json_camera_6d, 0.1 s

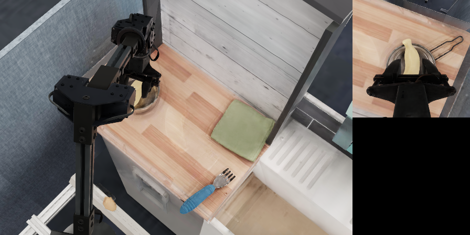R -86 -62 942, -14 68 72, -94 -32 13, 37. Camera 885, 0 -40 -92
{"arm": {"position": [-0.086, -0.062, 0.942], "rotation": [-0.318, 0.656, -0.685, -0.938, -0.322, 0.127], "gripper": 0.037}}

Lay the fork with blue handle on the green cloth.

{"arm": {"position": [-0.066, -0.065, 0.909], "rotation": [-0.373, 0.659, -0.653, -0.917, -0.368, 0.153], "gripper": 0.037}}
